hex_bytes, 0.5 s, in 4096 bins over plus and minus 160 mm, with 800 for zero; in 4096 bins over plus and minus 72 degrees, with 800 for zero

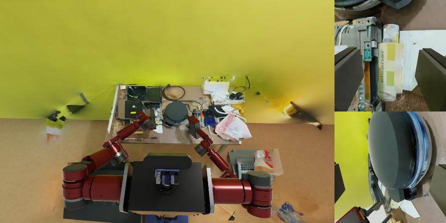R 161 1213 671, -43 45 78, 18 89 -41, 78. L -88 1255 688, 30 90 32, 13 29 -95, 46. Camera 1342, 0 85 53, 100 0 0

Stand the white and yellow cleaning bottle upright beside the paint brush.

8048037A18028017F60037B37FA8AE8018037FF669
